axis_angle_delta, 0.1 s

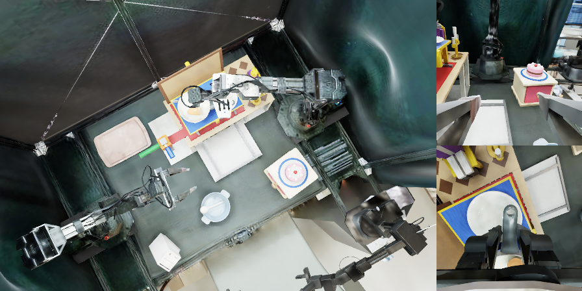R 158 -158 286, 2 4 -100, -92 39 0, 21. L -22 71 254, -12 -99 -10, -99 11 10, 62. Camera -109 9 1459, 12 -7 -99, -48 -88 0

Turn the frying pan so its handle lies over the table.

right position: 0.3 -0.5 -0.3; rotation: 0.20 0.39 0.90 1.1; gripper: 1.0
left position: 0.0 0.0 0.0; rotation: -0.35 -0.92 -0.19 0.1
